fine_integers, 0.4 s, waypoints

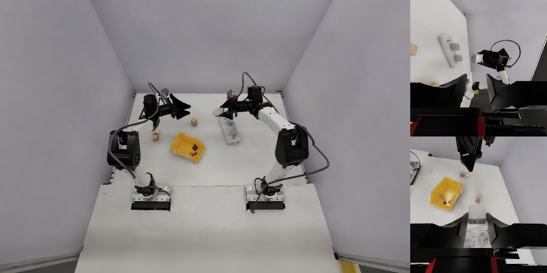R 398 -76 230, 16 94 -29, 97 -11 19, 48. L 395 114 252, 46 -88 -14, -3 -17 98, 54. Camera -184 18 974, 49 0 -87, 0 -100 0
39821,-7607,23045,-14530,-15043,-12872,4801,39519,11378,25177,16991,3264,4352,5356

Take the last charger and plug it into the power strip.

39377,-8591,19451,-16578,-18193,-9452,387,39267,12998,23444,17758,4097,4493,5398
